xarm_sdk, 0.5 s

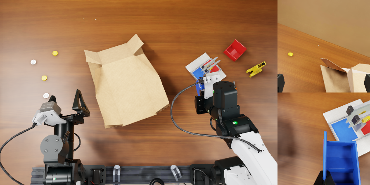R 279 -195 98, 65 11 -75, 17 -98 0, 3. L 242 263 186, 100 6 -7, 8 -94 34, 92. Camera 29 37 896, 30 -1 -95, -1 -100 0
right.set_servo_cartesian([279.0, -195.1, 98.2, 179.7, -41.6, 10.2])
right.set_gripper_position(27)
left.set_servo_cartesian([241.6, 263.3, 185.5, 102.0, -69.7, 82.4])
left.set_gripper_position(850)

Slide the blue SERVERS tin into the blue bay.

right.set_servo_cartesian([332.4, -188.2, 73.9, 180.6, -42.6, 35.2])
right.set_gripper_position(0)
left.set_servo_cartesian([241.6, 263.3, 185.6, 101.9, -69.7, 82.4])
